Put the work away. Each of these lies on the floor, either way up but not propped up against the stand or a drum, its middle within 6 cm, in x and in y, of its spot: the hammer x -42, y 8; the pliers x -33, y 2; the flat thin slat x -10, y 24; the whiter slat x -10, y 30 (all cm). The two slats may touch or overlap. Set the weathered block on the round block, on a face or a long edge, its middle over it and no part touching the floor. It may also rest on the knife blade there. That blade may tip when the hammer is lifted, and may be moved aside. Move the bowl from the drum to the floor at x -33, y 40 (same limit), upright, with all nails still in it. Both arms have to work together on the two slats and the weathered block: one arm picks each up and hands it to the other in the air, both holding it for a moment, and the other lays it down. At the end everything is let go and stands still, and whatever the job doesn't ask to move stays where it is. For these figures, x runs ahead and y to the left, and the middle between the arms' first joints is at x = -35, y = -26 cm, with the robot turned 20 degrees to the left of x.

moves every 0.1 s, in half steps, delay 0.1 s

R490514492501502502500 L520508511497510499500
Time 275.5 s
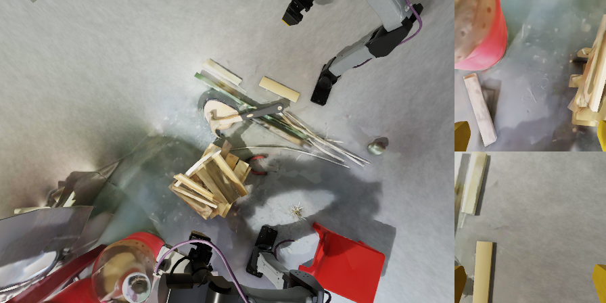C581 R553674408458588523541496591093 L467677201459589521541498591093

R479526483500502504500 L540514521495520498500
R463544471499506507495 L569522537489536500495
R454542466504510514495 L591518547486546504495
R439548462506514519493 L606520551485556505494
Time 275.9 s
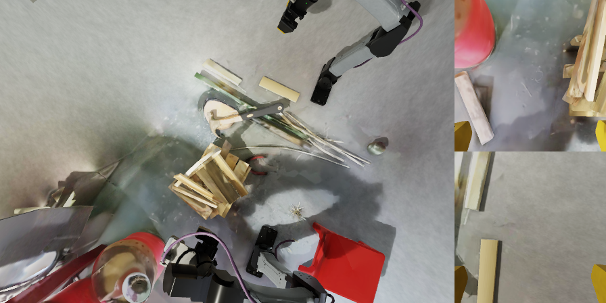C581 R549684402461590518539499592089 L475682207465591523554499584089

R427554460509518525495 L608524550482560504500
R418562460508522527493 L605530547479562503495
R410562461509524529495 L599534545477562502500
R405558464508526533493 L590532539477562502500
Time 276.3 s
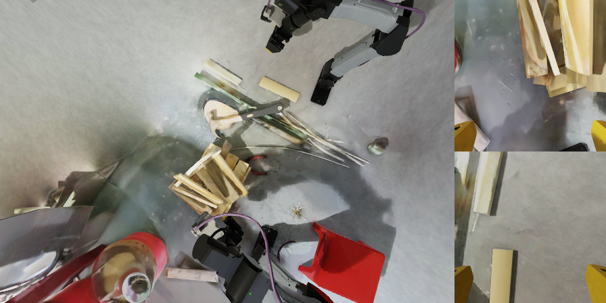C581 R540700391459589520541499591081 L491686219472592528580506559083

R399560464508526533495 L582528536477560502500
R396570463508526532493 L571526532477560504495
R395576462507526530495 L567524531477562504495
R398572463505526531493 L560526530476562504500
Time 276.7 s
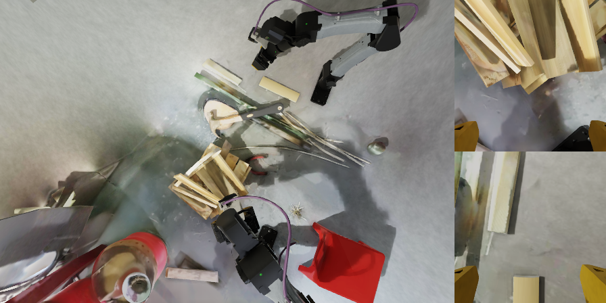C581 R528715382453585524547501588072 L503690228481594528595511528078

R399566466506524532500 L554528533475564503500
R410558479505522531500 L548528533474564505500
R423554489505520526500 L542524534474566505500
R440542503505516522500 L537520534475568509495
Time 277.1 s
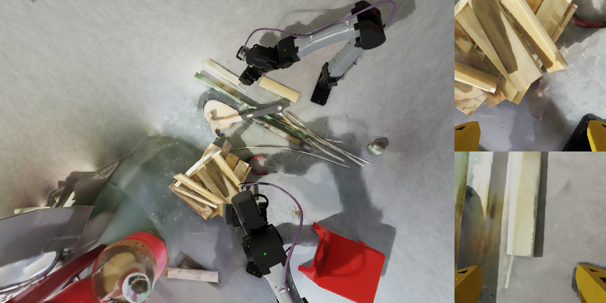C581 R518728376449582528552503585068 L511693235488596524599513497078

R452534511506512517500 L533514535478568510495
R468514512505508515500 L530506537483570510500
R479502512505506511500 L527504541485572511500
R487494510504506509500 L525508541486572513500
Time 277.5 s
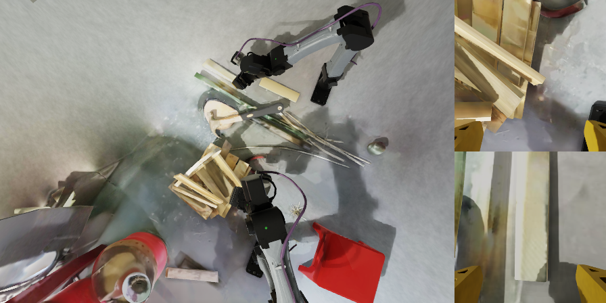C581 R512734375446579530555505584068 L516698242492598516592513463073

R492496510505506506500 L527512545487574515500
R495498509504506505500 L524516548490574516495
R498500510503506503500 L520518550490574516495
R499502512505506502500 L517526552492574517495
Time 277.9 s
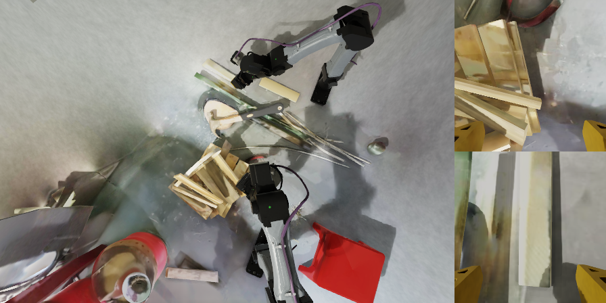C581 R511733375444577530555507583068 L521703249492599510572513432070

R499502512505506502500 L517530554493574519500
R498502510505504502500 L516540554493574519500
R500502509505504502500 L515554553493574519500
R500502509504504500500 L509574549491574519495
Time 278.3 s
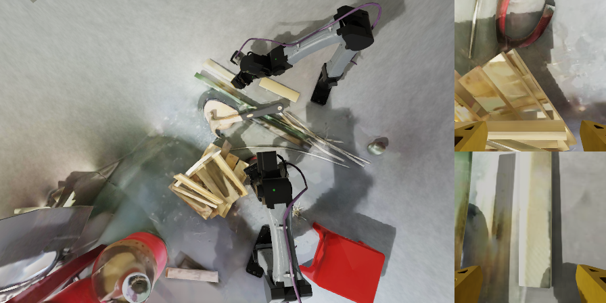C581 R511733375444577531555507583068 L524708258489599511543514411067

R500502511504504500500 L506586548489576520495
R500502509504504500500 L505590550492576521495
R500502509504504500500 L507594554496576520500
R500502509504504500500 L509592549499566518500
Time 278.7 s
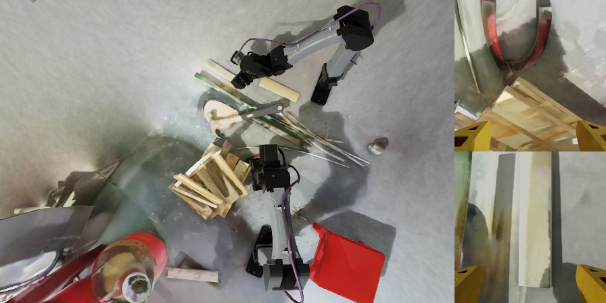C581 R511733375444577531555507583068 L526722265485598510508512401060

R500502509504504500500 L511590543501558517500
R500502509504504500500 L511574530501542513500
R499502507 L512562521501528508500
R499502507 L508536512501516506500
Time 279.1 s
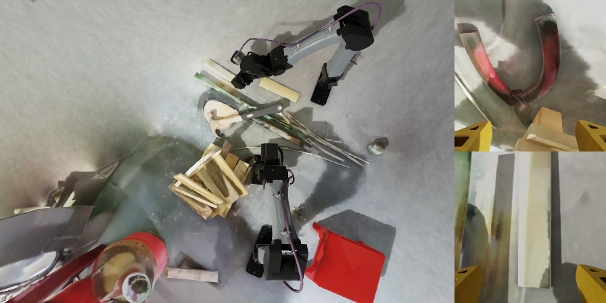C581 R511733375444577531555507583068 L528736270482597514482511402060

R499502507 L505520506500510504500
R499502507 L503508501497506503500
R499502507 L500508496495504504500
R498500505 L500510491495504502500
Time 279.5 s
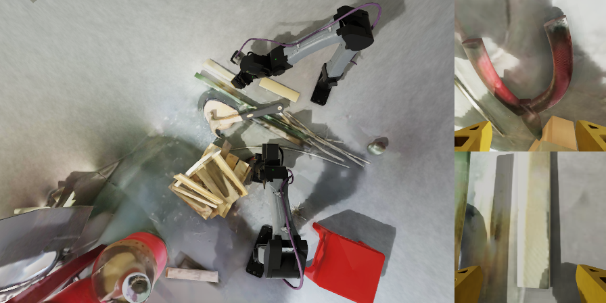C581 R511733376444577532556506583068 L528738273482597518478513403060

L501510488493504503500
L501510488492504501500
L501510487492504501500
L501510487492504501500
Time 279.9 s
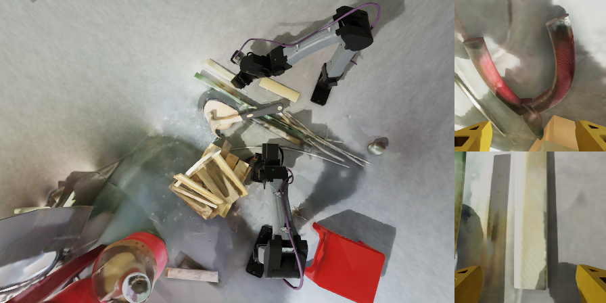C581 R511734376445577533556505583068 L528738273481597518478514403060

L501510488492504501500
L502510486492504501500
L501508487492504501500
L502510486492504501500
L502510486492504501500
L501510487492502501500
L501508487492502501500
L501508487492502501500
L501508488492502501500
L501508488492502501500
L501508488492502501500
L501508488492502501500
L501508488492502501500
L502508490495502502500
L502504490495502502500
L500502491
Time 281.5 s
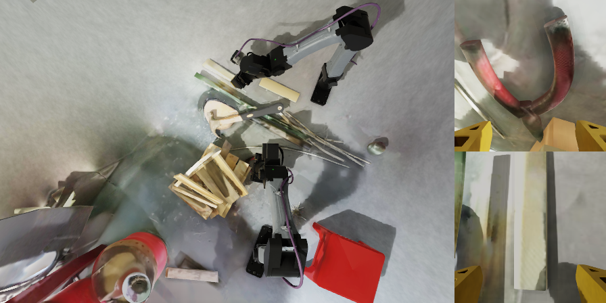C581 R511734376445576533556505582068 L529739273481597517477513403060

L498502490
L498502490
L498502490
L498502490
R488518508500502496500 L511518486491502500500
R474536516502502490500 L522532481488502499500
R469550518503502488500 L527546477484502498500
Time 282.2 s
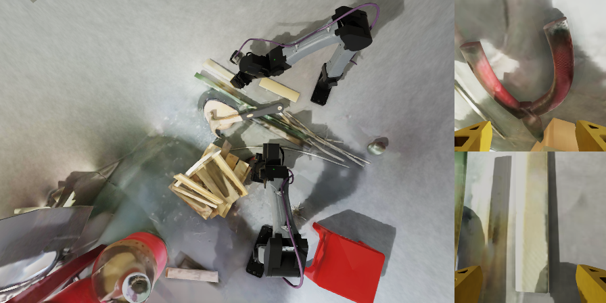C581 R509734376445577533556505582068 L529740273481597517476512404060

R474552520503502488500 L523550474482500499500
R488544516503500488500 L513546481484496498500
R492538510503498488500 L507542486487496499500
R499536507504498489500 L504538489487496499500
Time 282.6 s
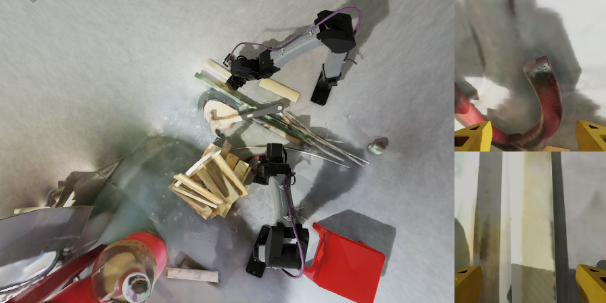C581 R505743378451580535558500581068 L533748269481598507474502404060

R502536505503498488500 L504536494489496500500
R507526506502498490500 L504524498493496499500
R504514505501498493500 L503512501
R506506504502496495500 L503512501
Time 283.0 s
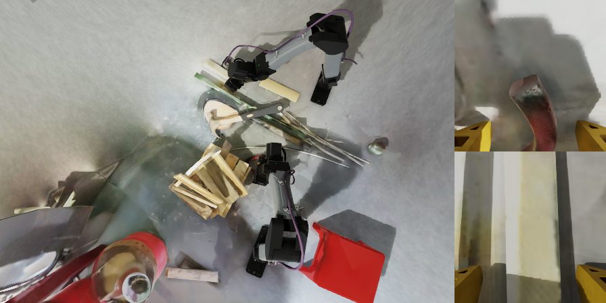C581 R504747379454581535559498581068 L533751268480598504473498404060

R506506504 L503512501
R506506504 L501512502
R508506503 L501512502
R506506504 L503512501
R506506504 L503512501
R506506504 L501512502
R506506504 L501512502
R508506503 L503512501
R507506501 L503512501
R507506501 L503512501
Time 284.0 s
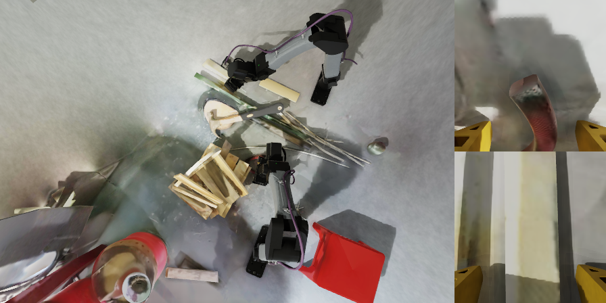C581 R504747379454581536558497582068 L533751268480598503473498404060

R507506501 L501512502
R507506501 L503512501
R507506501 L501512502
R507506501 L503512501
R506506499 L503512501
R506506499 L501512502
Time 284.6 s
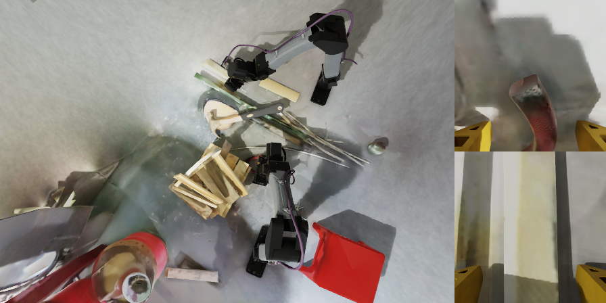C581 R504747379454581536557496582068 L533751268480598503473498404060

R505506498 L503512501
R506506499 L503512501
R506506499 L503512501
R505506498 L503512501
R505506498 L501512502
R505506498 L503512501
R505510498 L503512501
R505514498 L503512501
R505512498499500498460 L501512502499494498460
R505510498499500498460 L503512501497494499460
R505510498499500498460 L503512501497496499460
R505510498499500498462 L502512499497496497465
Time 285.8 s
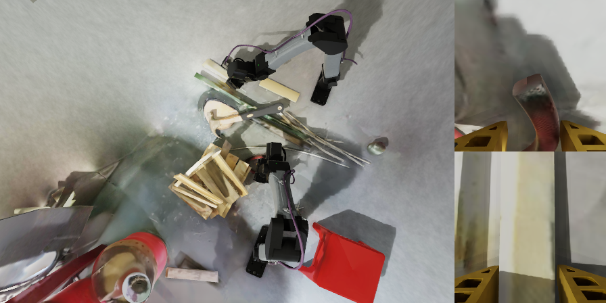C581 R504747379454581536557496582038 L533751269479598504474498404035

R505510498499500498462 L502512499497496497465
R505510498499500498462 L504512498497496497465
R505510498 L504512498497496497490
R505510498 L502512499
R505508498 L502512499497496497490
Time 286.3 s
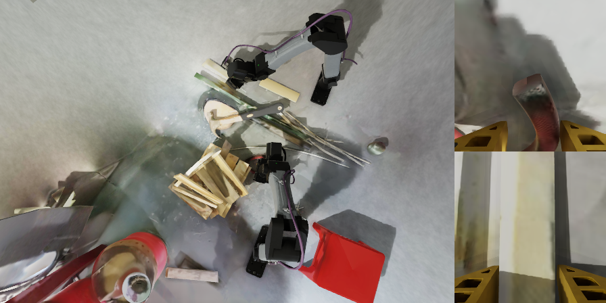C581 R504748379454581536557496582038 L533751269479598504474498404035

R507508497 L502512499497496497490
R508508499 L502512499497496497490
R508508499 L502512499497496497490
R508508499 L502512499
R508508499 L502512499497496497490
R508508499 L502512499
R508508499 L504512498497496497490
R518490510 L526510495497504497490
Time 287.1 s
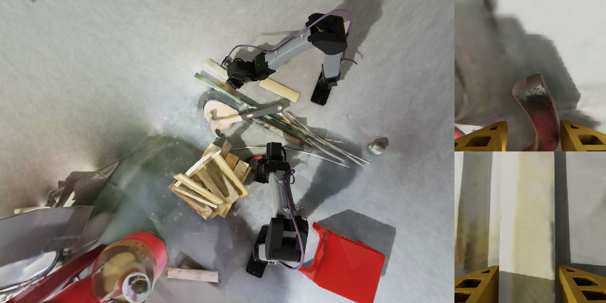C581 R504748379454581536557497582038 L533751269479598504474498404035

R529472520 L548508489497514497490
R532434517498498496490 L580504482497526497490
R529396511498494496490 L605502475496536495490
R535362484499472498490 L598474469497530493490
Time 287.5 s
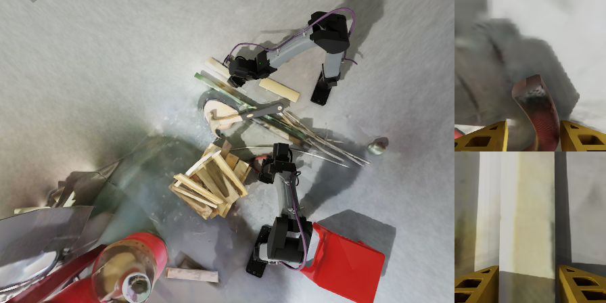C581 R507746381456582536558495581038 L539751268478597506465497406035

R536340462498452505490 L584448467497520493490
R541344440497436508490 L588424456497498493490
R551364424499428507490 L601404450500478496490
R567404404500422500490 L591400444506454495490
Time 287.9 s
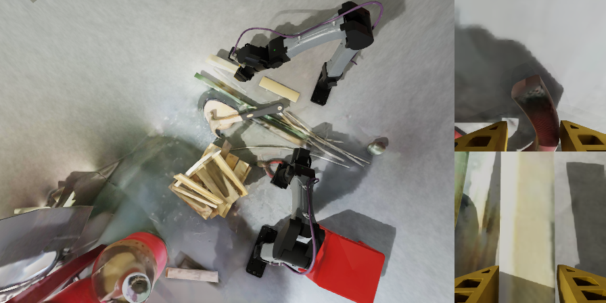C581 R512727378449582526542497591038 L554749263478597504454493412035

R579432388501420497490 L567412430506434495490
R581448372499418498490 L520434417503418497490
R580448365498418501490 L493450416503412497490
R578450362497420503490 L473464420503410497490
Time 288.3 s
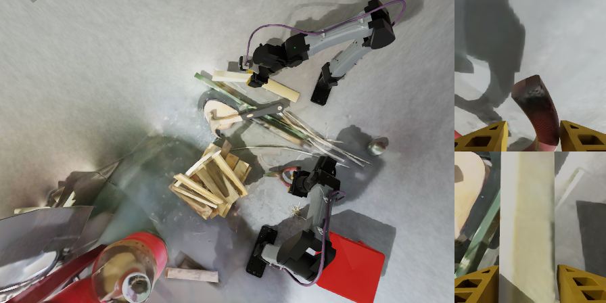C581 R522719362444583507506495600038 L566740254478597501475496403035

R579452359495420504490 L458478416503412497490
R584458359495422504490 L438498420501414497490
R585460361494424505490 L421512430500416496490
R584460364494426507490 L405522449503422497490
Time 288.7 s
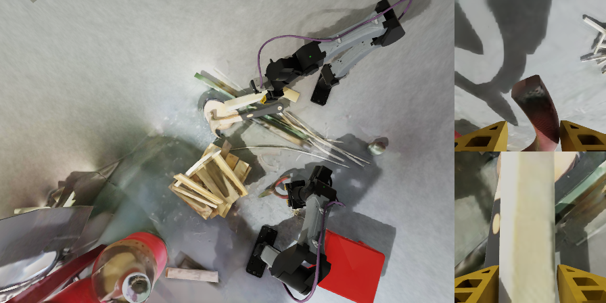C581 R532716340447584485467496594038 L558740241477597493514496401035

R582460369492428506490 L403528469506430495490
R572458382492434506490 L423524489510448493490
R563456395490442507490 L439520501512462492490
R547454415490452507490 L457514513513476494490
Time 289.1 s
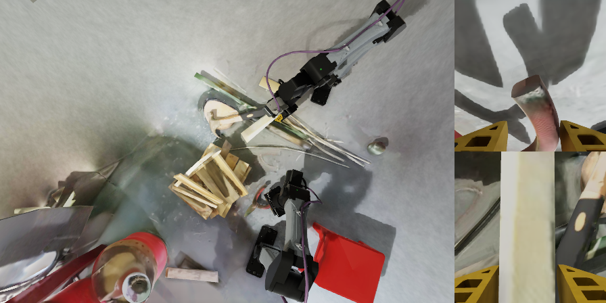C581 R544716321457584468436496577038 L542746233479596483546494411035

R533454426488460508490 L464512516513484494490
R516454449490474507490 L468510521511492495490
R509456465490484507490 L466510522509496496490
R502456475490490507490 L468512521507500497490
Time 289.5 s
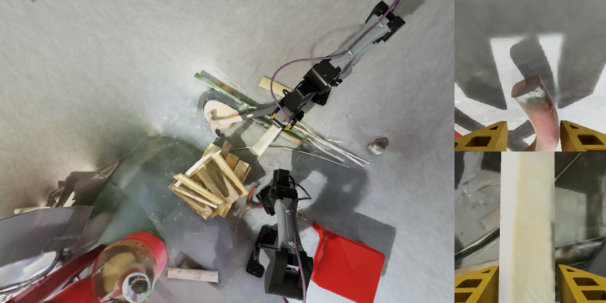C581 R549716312463585461425497566038 L535749234482597484554496416035

R500456480488492508490 L468514517505502496490
R500456480488492508490 L478512510
R500456480488492508490 L487506506
R500456480488492508490 L495500504
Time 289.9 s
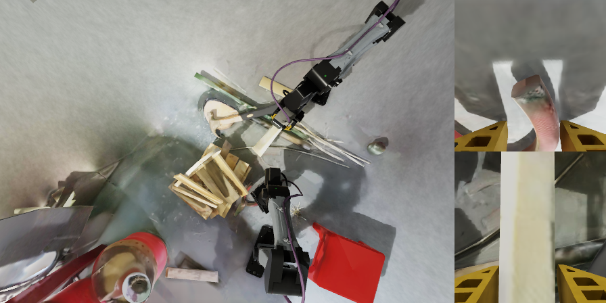C581 R549716312463585461424497565038 L531751237483598486554497416035

R500456480488492508490
R500458480490492507490
R501466487492494506490
R504476494495496504490
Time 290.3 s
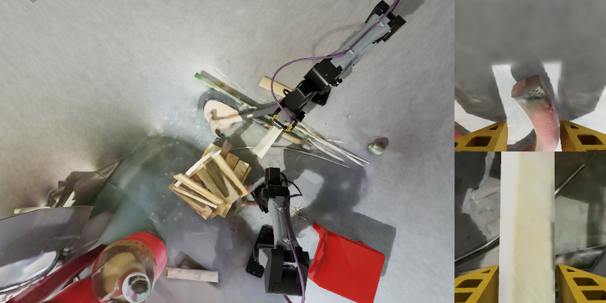C581 R548713310463582457422498563038 L531751237483598486553497415035

R504486498
R504486500
R504486498
R504486498
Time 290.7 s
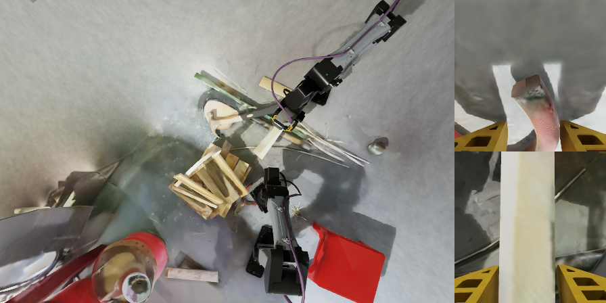C581 R548713310463582457422498562038 L531751237484598486554497416035

R504486500
R503486501
R503486501
R503486501
R503486501
R504486500
R503486501
R502488499
R502492499
R502494499
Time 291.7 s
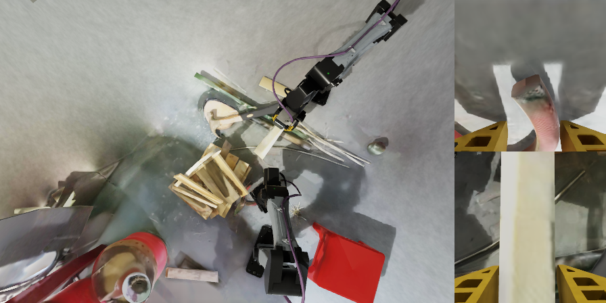C581 R549712310463582456422497562038 L530751237484598487554498416035

R501494497
R501494497
R499494498
R500494500
R500494500
R500494500 L501500502500500500516
R499494498 L503500501500500500516
R500494500 L501500502500500500515
R500494500
R500494500
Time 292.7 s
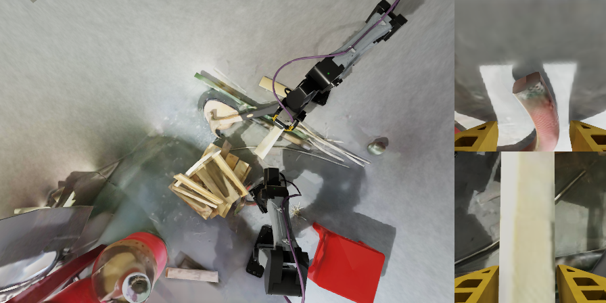C581 R549711310463582456422497562038 L530751237484598487554498416050

R500494500
R500494500 L504478498
R499494498 L506456495
L518432501504500498500
L527414507505500496500
L534402522510496489507
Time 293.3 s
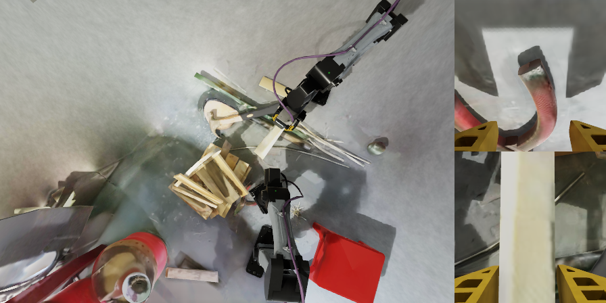C581 R549711310462581456422497562038 L531743239484598492554502416050

L538396531515494480507
L520386539523490472509
L503380547528486465505
L482378552533482461508
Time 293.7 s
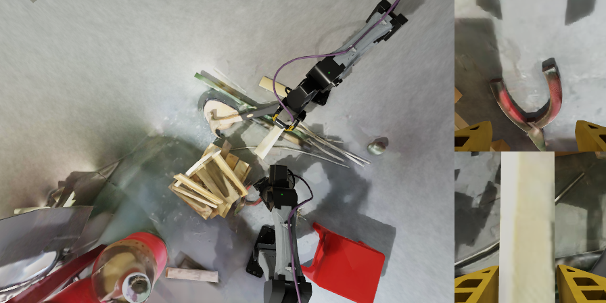C581 R549711310462581456422497562038 L534729246493600504557507418061

L473378558536482458505
L476386563539486456508
L480388573543488454506
L490406586546492455508
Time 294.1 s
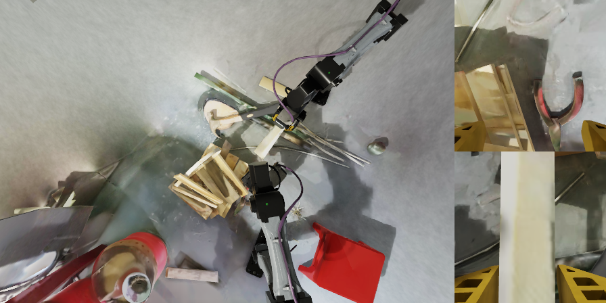C581 R549711310462581456422497562038 L526708257511595528572512432072

L496420598547494457505
L509458608540496462505
L512482620537498466500
L519498606531498475500
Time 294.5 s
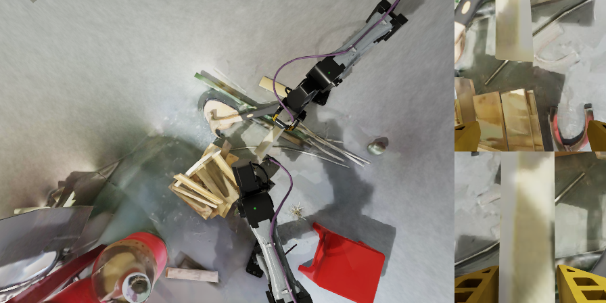C581 R549711309462581456422497562038 L525701267523587543577511437078

L520510588523498483500
L519510562517500488500
L516508545511502491500
L514504535507502492500
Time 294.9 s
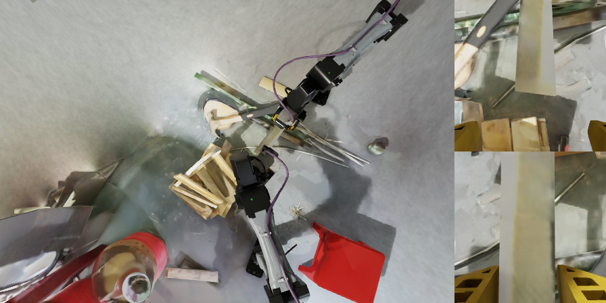C581 R549711309462581456422497562038 L526702275528581551579511440079

L513502529506502495500
L512504527504502494500
L513506525504504494500
L513506525505504496500
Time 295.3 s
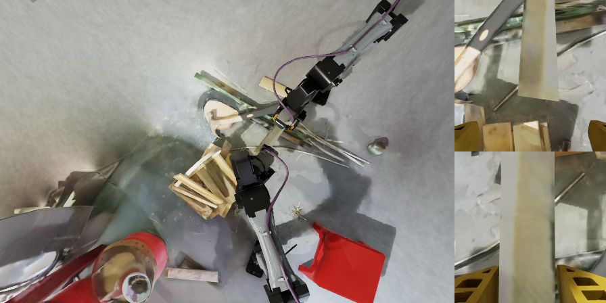C581 R549711309462581456422497562038 L526702276528581552579511440079

L513506525505504496500
L513506525505504496500
L513506525504504494500
L512506523504504494500
L511506519502502495500
L507504516
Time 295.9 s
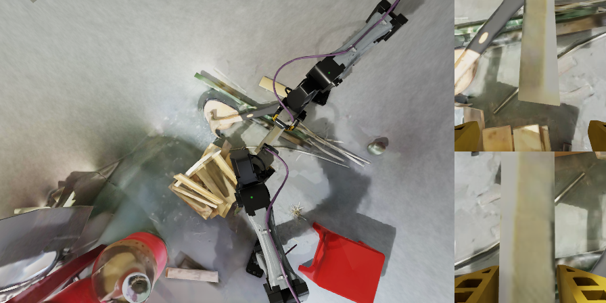C581 R549711309462581456422497562038 L526702277529580553579511440079

L509504516
L509504516
L509504516
L507504516
L507504515
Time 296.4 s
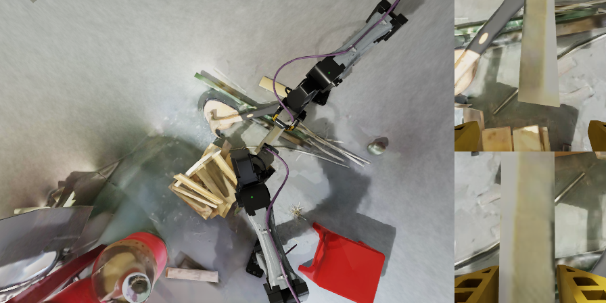C581 R549711309462581456422497562038 L526702278529580553579511440079

L506502513
L505500511
L505500511
L505500511
L505500511
L505500511
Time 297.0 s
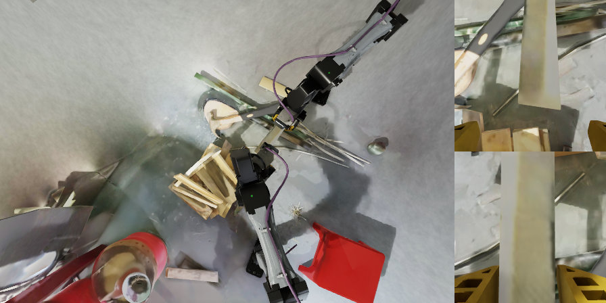C581 R549711309462581456422497562038 L527703278529580553579511440079

L504500509
L502498505
L502496504
L501496502
